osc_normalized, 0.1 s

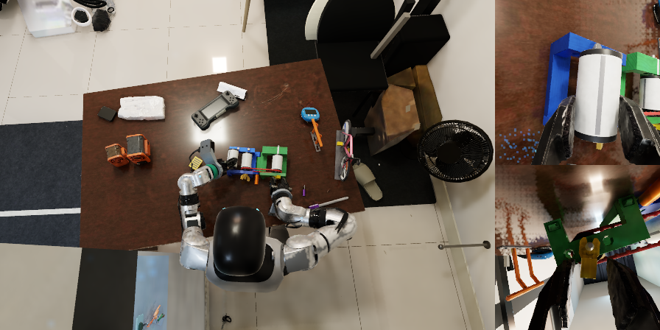R 271 -110 71, 79 6 -61, 12 96 25, 29. L 340 67 82, 55 -55 -63, -7 -78 62, 40. Camera 1 -12 1078, 31 2 -95, 1 -100 -1

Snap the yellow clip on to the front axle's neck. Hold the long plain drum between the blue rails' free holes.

[-0.048, -0.007, 0.038, 0.002, -0.007, 0.001, 0.26, 0.000, 0.000, 0.000, 0.000, 0.000, 0.000, 1.00]
